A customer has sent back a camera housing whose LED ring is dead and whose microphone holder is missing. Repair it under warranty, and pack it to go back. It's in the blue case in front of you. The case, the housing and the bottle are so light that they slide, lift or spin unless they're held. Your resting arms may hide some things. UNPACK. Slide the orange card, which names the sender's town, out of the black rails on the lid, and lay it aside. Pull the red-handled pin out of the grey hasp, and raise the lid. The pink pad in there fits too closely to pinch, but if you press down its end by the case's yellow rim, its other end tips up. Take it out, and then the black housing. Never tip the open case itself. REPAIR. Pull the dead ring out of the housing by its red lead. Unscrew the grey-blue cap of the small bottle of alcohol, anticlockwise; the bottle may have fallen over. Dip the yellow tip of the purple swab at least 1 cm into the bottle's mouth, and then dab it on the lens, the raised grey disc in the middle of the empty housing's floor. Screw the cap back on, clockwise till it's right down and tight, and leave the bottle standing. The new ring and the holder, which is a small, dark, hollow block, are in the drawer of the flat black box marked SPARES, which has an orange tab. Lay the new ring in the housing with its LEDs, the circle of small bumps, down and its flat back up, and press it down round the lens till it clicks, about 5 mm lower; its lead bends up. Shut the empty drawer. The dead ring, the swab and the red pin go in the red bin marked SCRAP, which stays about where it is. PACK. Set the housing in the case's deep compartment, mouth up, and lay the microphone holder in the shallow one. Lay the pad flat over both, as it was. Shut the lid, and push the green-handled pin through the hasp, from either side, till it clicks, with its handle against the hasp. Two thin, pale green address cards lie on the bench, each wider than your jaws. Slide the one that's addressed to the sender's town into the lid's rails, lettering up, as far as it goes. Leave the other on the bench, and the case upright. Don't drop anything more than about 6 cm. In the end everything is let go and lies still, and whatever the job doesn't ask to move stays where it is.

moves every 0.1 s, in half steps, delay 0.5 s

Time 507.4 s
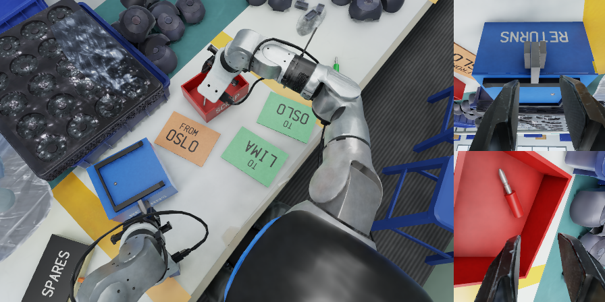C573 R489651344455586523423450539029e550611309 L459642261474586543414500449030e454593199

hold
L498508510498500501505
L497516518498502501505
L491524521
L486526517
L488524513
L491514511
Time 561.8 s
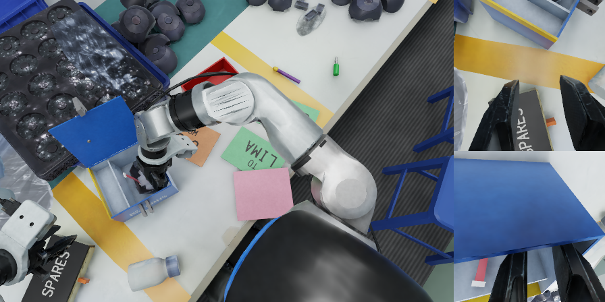C573 R461656277485588456561473425017e505589296 L428633252525588540586499449030e454588205

R505504496
R505504496
R503492497
R500480497
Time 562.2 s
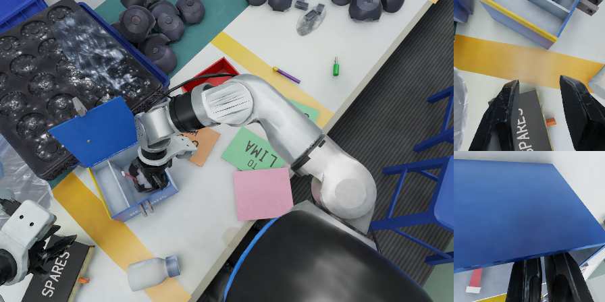C573 R461657277485588456561473426003e505590296 L428633252525588540586499449030e454588205

R500470497
R495462497
R493458495
R492458494
R493466495
R495466497
R495464497
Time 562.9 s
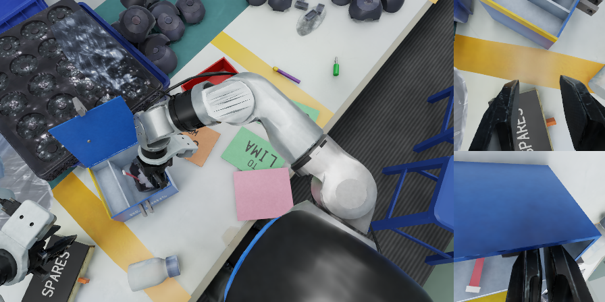C573 R462654278486589457561473425003e506588296 L428633252525588540586499449030e454588205

R495458497
R495458494
R495458497
R495458497
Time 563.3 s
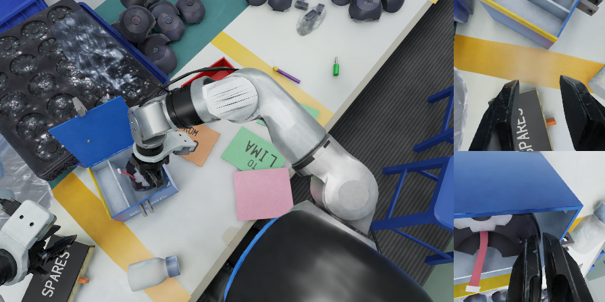C573 R461650277486589456561473426003e506585295 L428633252525588540586499449030e454588205

R495466497
R493466498
R494462500
R494456500
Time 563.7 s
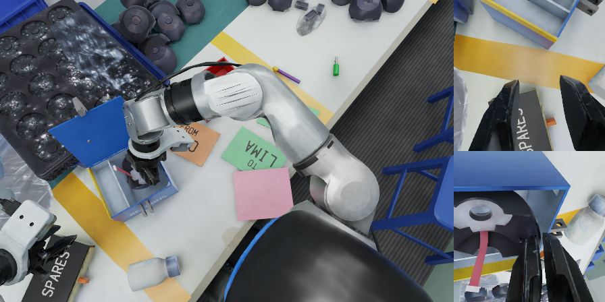C573 R461644277486589457561473425003e506582295 L428633252525588540586499449030e454588205

R494456500
R494458500
R496458501
R497468503
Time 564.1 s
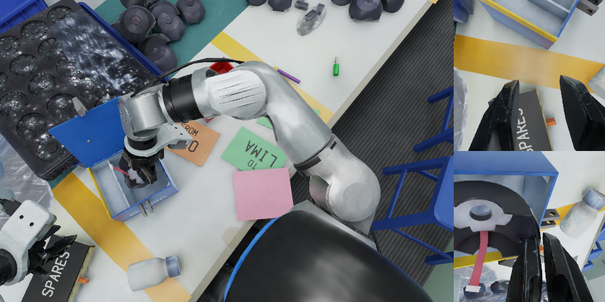C573 R461639277487589456561473426003e507578294 L428633252525588540586499449030e454588205

R497480503
R496488501
R494488502
R494490502
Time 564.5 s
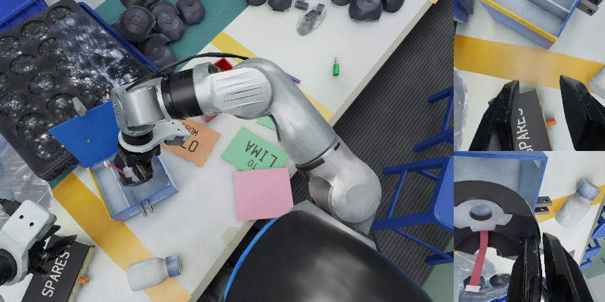C573 R461633276487589456561472426003e507576293 L428633252525588540586499449030e454588205

R496492501
R498496501
hold
hold
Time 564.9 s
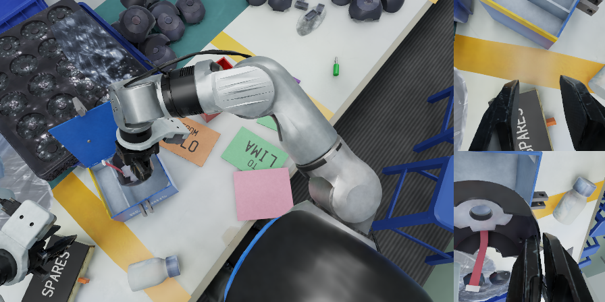C573 R460630276486588455561472426003e508574292 L428633252525588540586499449030e454588205

hold
R502500496e503500503
R508502485496498501497e506500508
R517504470488496502497e514502517
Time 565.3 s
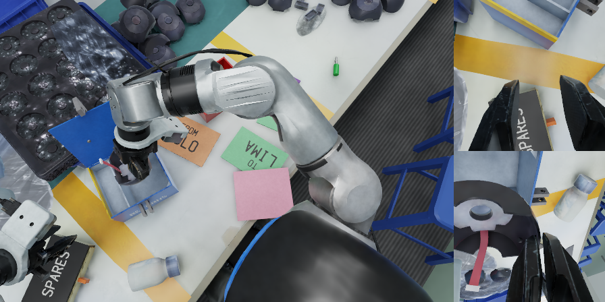C573 R460630276486588455561472426003e508574292 L428633252525588540586499449030e454588205

R526504454483494501497e519504523
R535500436480490504497e526506528
R543494430481488506498e530506529
R550488426484486509498e534508531
R553482429488484510498e536508530
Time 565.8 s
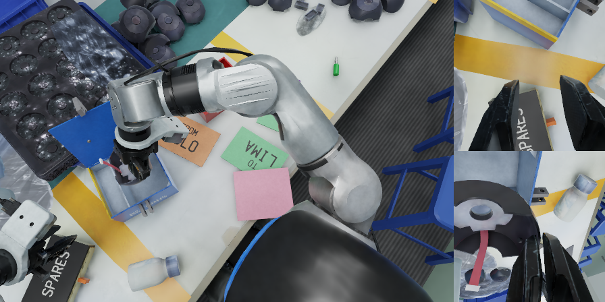C573 R461630276485588455561473426003e509574293 L428633252525588540586499449030e454588205

R555478435489484512498e536508527
R554478443493484514498e535506523
R551480454498486513498e532506520
R543486464499488511498e523506515
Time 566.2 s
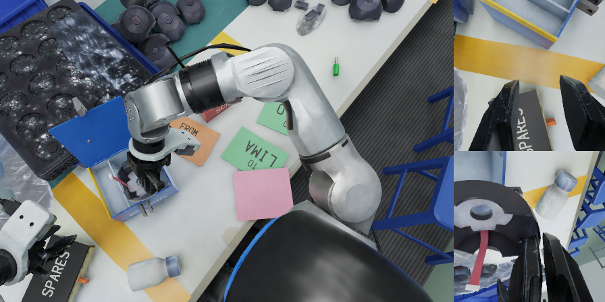C573 R466629268484583447565468431003e514574298 L428633252525588540586499449030e454588205

R529490475498490507498e515506508
R517494483497494503498e505504503
R508498488
R505500490
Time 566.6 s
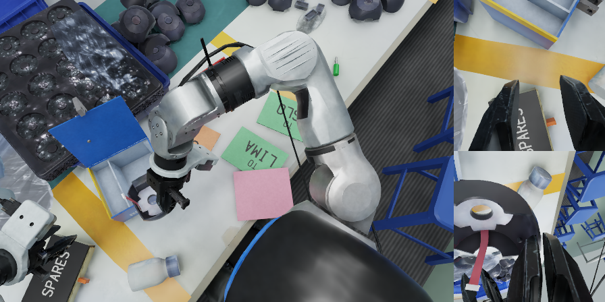C573 R475626260481580443572471436003e520575303 L428633252525588540586499449030e454588205

R504500492
R504498492
R504498492
R505500493
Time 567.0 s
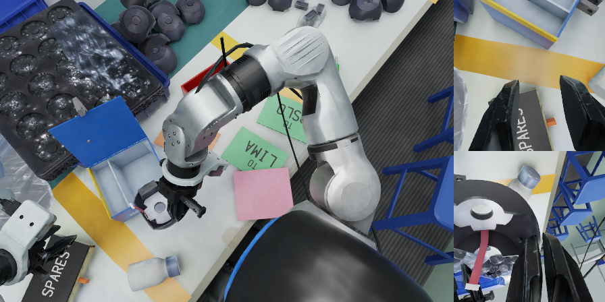C573 R479625257480580443575475439003e523576304 L428633252525588540586499449030e454588205

R502500496
hold
hold
hold
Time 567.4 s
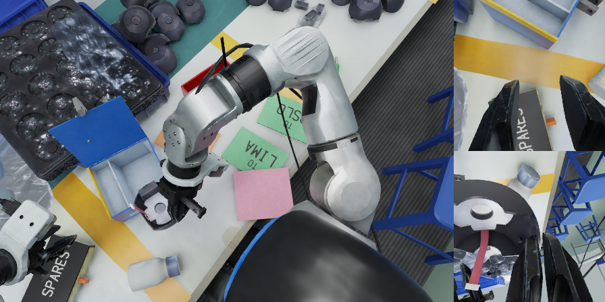C573 R479625257480579442575474440003e523576304 L428633252525588540586499449030e454588205

hold
R504510502502500499498e500504503
R517534504506502495498e501516507
R535566507512502492498e503532513
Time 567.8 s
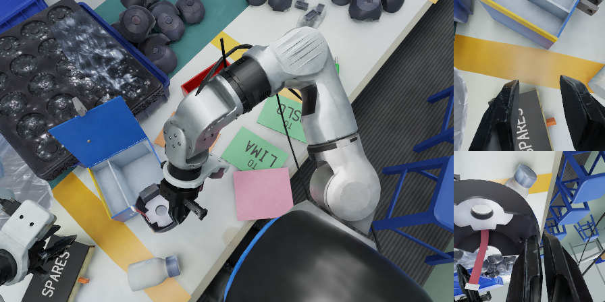C573 R479625256481579442576474440003e523577305 L428633252525588540586499449030e454588205

R556586507516500491498e507546520
R570592506518498490498e512554521
R578586502519496494498e516554518
R572572499519496497498e516550515
R563552497513494500498e515540511
R546530495508494501498e511526507
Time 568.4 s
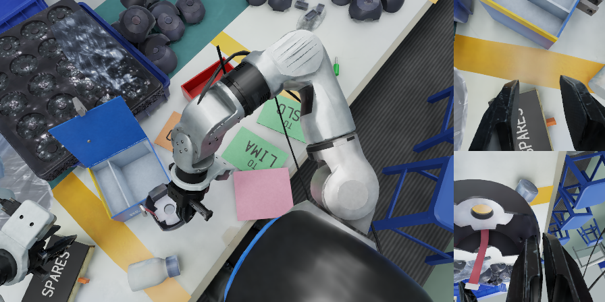C573 R483632257483582445574473438003e524580306 L428633252525588540586499449030e454588205

R524514498506496500498e505510503
R510506499
R507504499
R507502499
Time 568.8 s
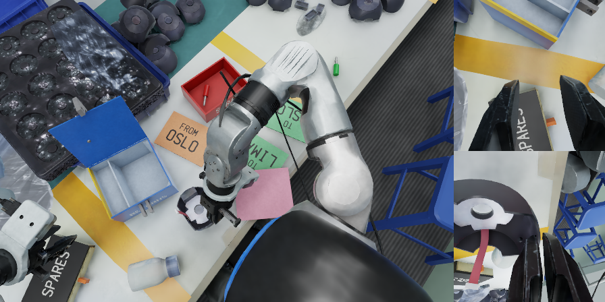C573 R497648257487587453573476436003e526590309 L428633252525588540586499449030e454588205

R507502499
R507502499
R507502499
R506502500
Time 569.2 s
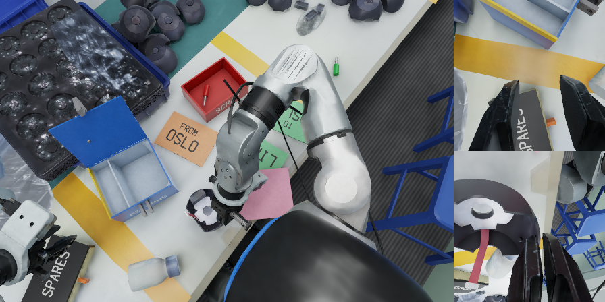C573 R499649257487588455574478436003e527593310 L428633252525588540586499449030e454588205

hold
hold
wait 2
L506508500500504500500e499504498
L517530499505510496500e498514491
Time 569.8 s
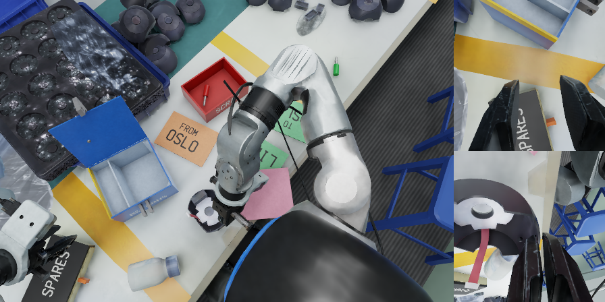C573 R500650257488588455574478436003e527593310 L428633252525588540586499449030e454588205

L541556496511518491500e498528476
L566576494518522484500e499538462
L597578497529526478500e503544451
L622564504542526472500e510544444
L639540506551520467500e516542439
L646506508557512462500e523534438
L640474510559502461500e528524440
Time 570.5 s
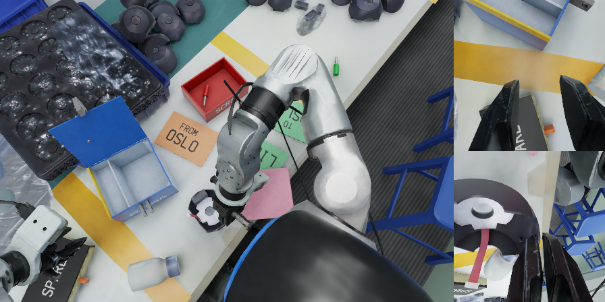C573 R500650257488589455574478436003e527592310 L434642251532585541582497442030e455592201

L623450511557492459500e528514447
L600438510550488463500e525508455
L572438507539486469500e521502466
L546452505526490478500e515500477
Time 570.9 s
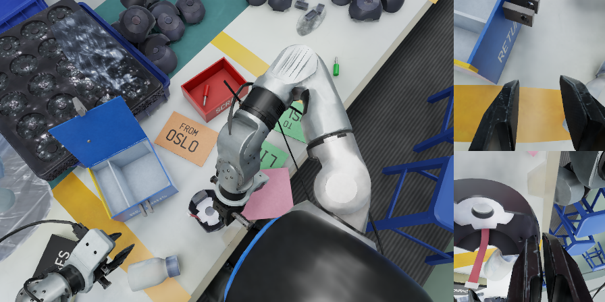C573 R500650257488589455574478436003e527592310 L456653249551565556575498434030e457599191

L524472503514496488500e507500489
L511488501505498493500
L506496498
L507498496
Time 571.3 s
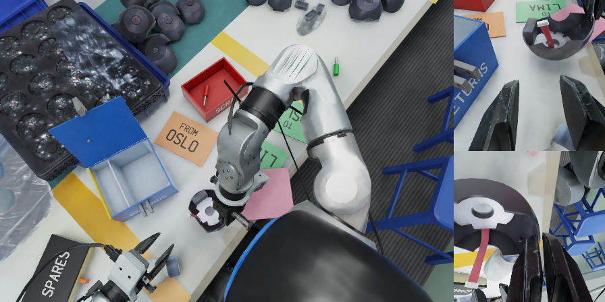C573 R500650257488589455574478436003e527592310 L473645250557535574579500439030e461602183

L507498496
L507498496
L504500499
hold
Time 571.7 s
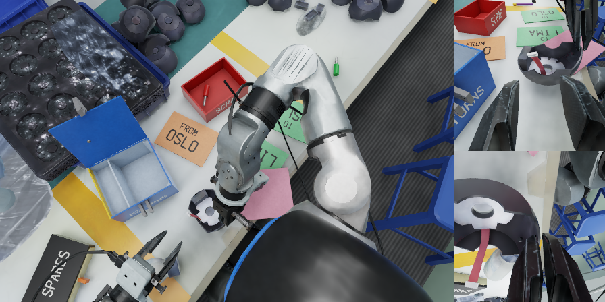C573 R500650257488589455574478436003e527592310 L475642250557528577580501441030e462602181

hold
hold
hold
L505504509
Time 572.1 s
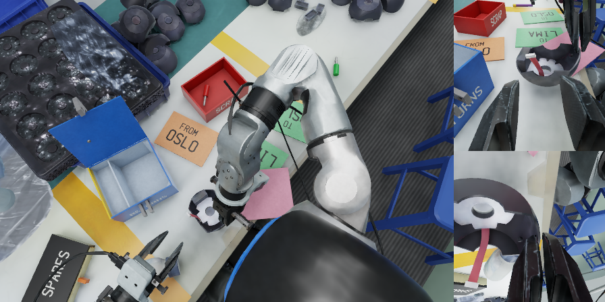C573 R500650257488589455574478436003e527592310 L476642250557528577581500441030e462602181

L511510519
L515514524499500498500
L516518525
L516516525
L519516526
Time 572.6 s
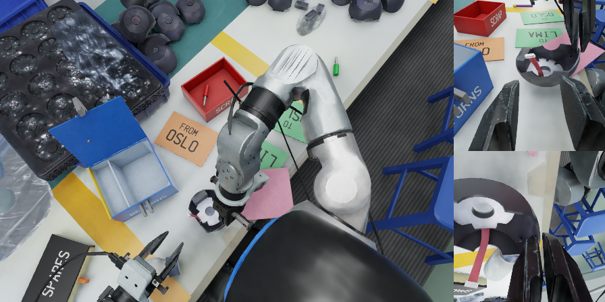C573 R500650257488589455574478436003e527592310 L476642250557527578581499441030e462602181

L519512526
L521510524
L521510524
L522510526
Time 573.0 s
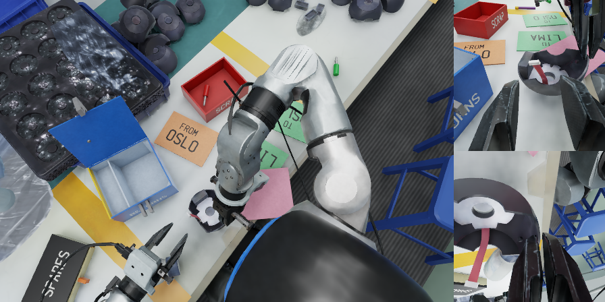C573 R500650257488589455574478436003e527592310 L478644255556526579582498442030e461605184

L514508520
L510506512
L506504508
L505502506498502504470
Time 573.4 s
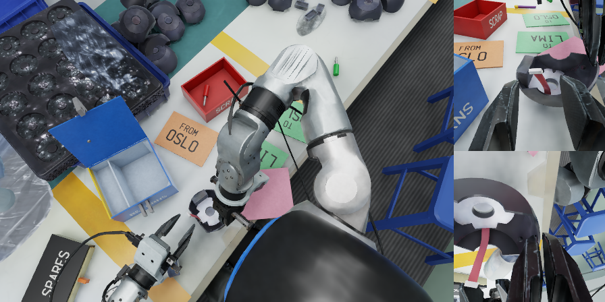C573 R500650257488589455574478436003e527592310 L481646260556526579582497443030e459607186

L504500502500502503470
L504498502500502503485
L501500502500502503489
L501500502500500503489
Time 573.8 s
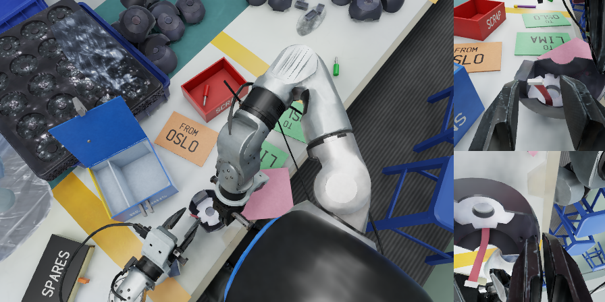C573 R500650257488589455574478436003e527592310 L483647262556527578582497443030e459609188

L500500500500500503489
L497488500
L494476500
L492468499
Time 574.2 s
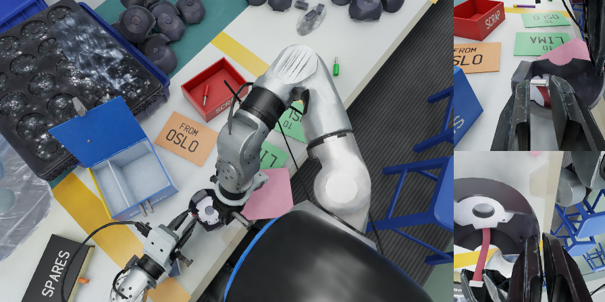C573 R500650257487589456574479436003e527592310 L484647263556527578582497442012e458609189

L490464501
L488464502
R507502502 L493470504
R508506504 L490466503
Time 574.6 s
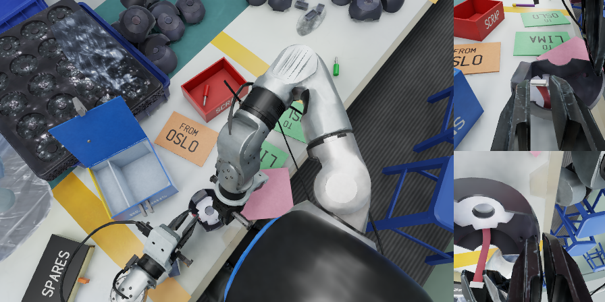C573 R499650257487588455574479436003e527592310 L484646262556529577581499441012e458607188

R508506504 L484460503507500499490
R508506504 L479452503508500501490
R507504505 L476454502508498501490
R505504503 L474454504508496501490
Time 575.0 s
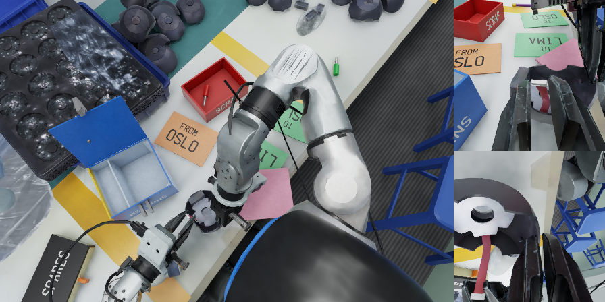C573 R498649256485588454574479436003e527592310 L483643261556531577581497442012e459604187

R505504503 L471454503507496499490
R507504502 L469450503508494501491
R508506504 L467448504510494502491
R512508505 L467446504511494504491
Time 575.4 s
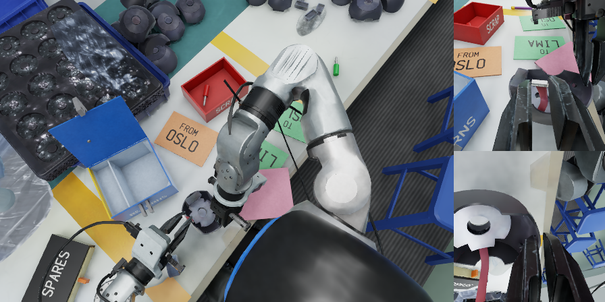C573 R498649256485588454574479436004e527592310 L481638260558530576580496440011e459601185

R516510507505498493496 L467444504511494504491
R518512509504498492496 L464440504513492502491
R523514509505496490496 L464440504514492504491
R513504497498498494495 L459454504510488505490
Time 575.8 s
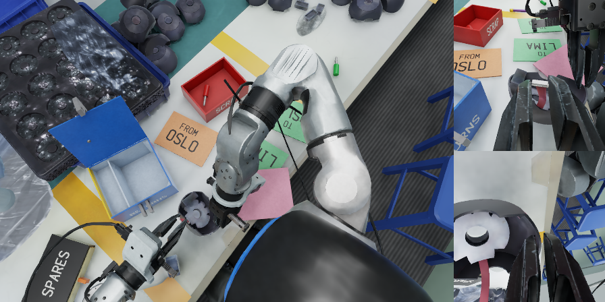C573 R497648256483587453574480436005e527592310 L479635259559531574579493439010e460599184

R517506501499496493495 L459450504510490505490
R518508503501496492495 L456446503511488507490
R522510505502496490495 L456444503512488505490
R524512503504498489495 L460454508514488507490
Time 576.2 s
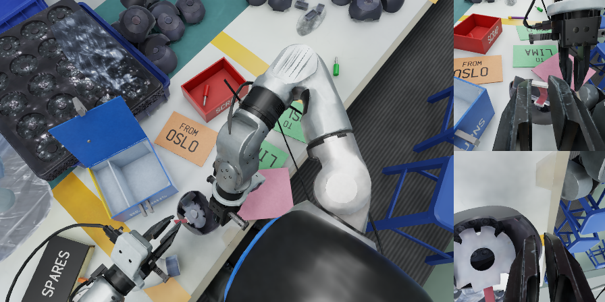C573 R497649257483588455574481435005e527592310 L478629258561530573578493438011e461596183

R498496491 L477476504508492504490
R475490495498504513500 L496494498
R482492497499502508500 L496494501
R486494502501500507500 L497494500
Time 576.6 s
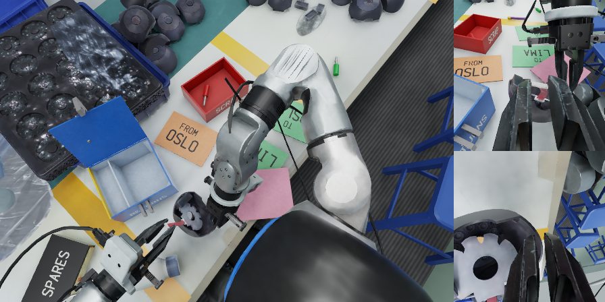C573 R498649257485588455574480436004e527592310 L475625256561530574578493438011e462594181

R493498501 L497494500
R496498501 L496496501
L497498500
hold
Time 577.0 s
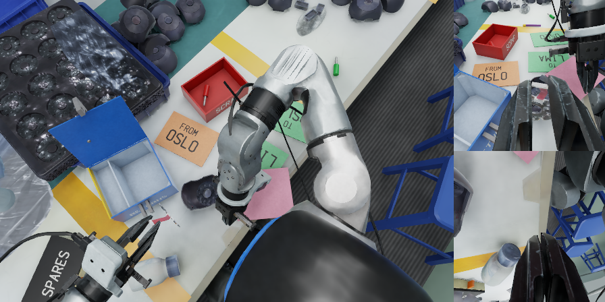C573 R501650257489588455573476436000e527593310 L471621257556529578582499442011e463593180

hold
hold
hold
hold
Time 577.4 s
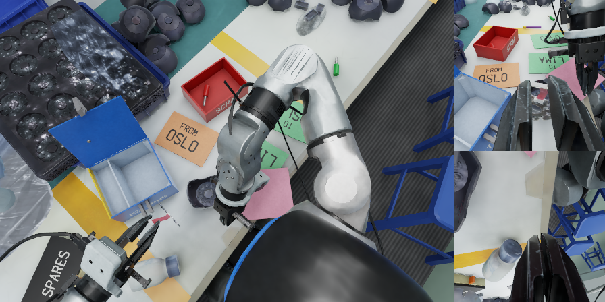C573 R500650257488588455574477437000e527593310 L471620257556528578582499442011e463593180

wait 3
R502502512503504497500e506498500
R508508540512510495500e520490504
R519514581526520491500e536480506
R537518615537528485500e555470506
R558514637544536478500e567466501
R581506644546542471500e576466496
R602498636544544468500e580470489
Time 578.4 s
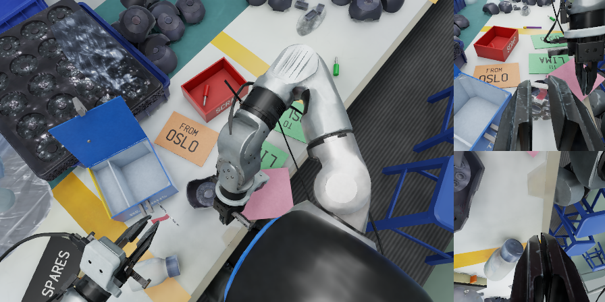C573 R500650258487589456573478435000e528592310 L471620257556528578582499442011e463593180

R617490619537546466500e582474483
R620486595530546467500e578480478
R614486569522540471500e566486476
R596490542513532476500e552492477
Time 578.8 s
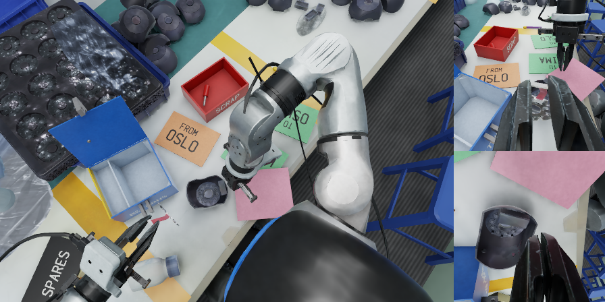C573 R506651279488597481557491418000e539586311 L471620257556528578582499442011e463593180

R566494522507520484500e532496486
R536500506501510489500e513500494
R517502501499504493500
R510504497498502494500
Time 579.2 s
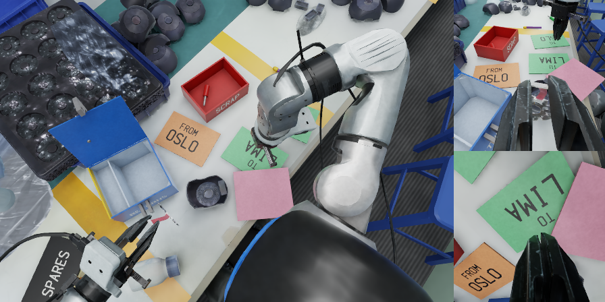C573 R524648301502600506530505405000e553581308 L471620257556528578582499442011e463593180

R509504498
R509504498
R509504498
R507502499
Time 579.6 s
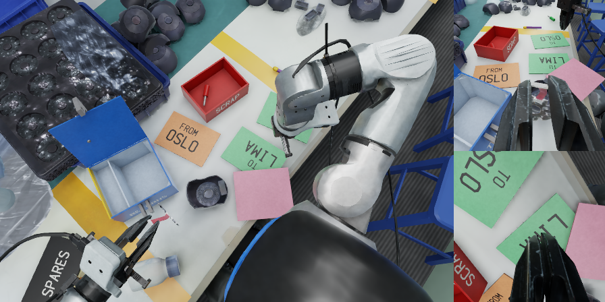C573 R533647305510599510519508402000e559580305 L471620257556528578582499442011e463593180

R504502499
R503502497
hold
hold
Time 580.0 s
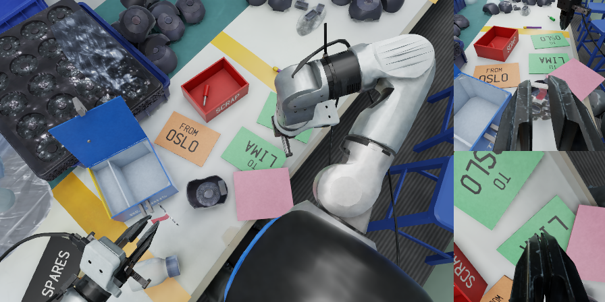C573 R533647305511599511519508402000e559580305 L471620257556528578582499442011e463593180

hold
hold
L498500507e497502505
L495498525500498500491e487506516
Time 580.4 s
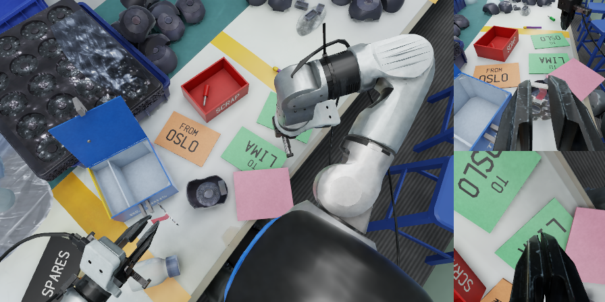C573 R534647305512599510519508402000e559580305 L471620257556528578582499442011e463593180

L489496552499494498491e475510532
L487492577499490498491e468512548
L485488594499486498491e464514562
L490486603499484498491e466514571
L497482608497482500491e470512578
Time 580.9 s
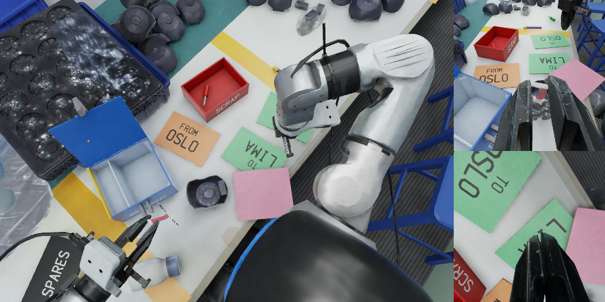C573 R534647305512599510519507402000e559580305 L470620258556527578582499442011e462593182

L506480605496484501491e478510582
L512480595496486501491e485506578
L515480579496488501491e491504570
L515482561496490501491e497500555
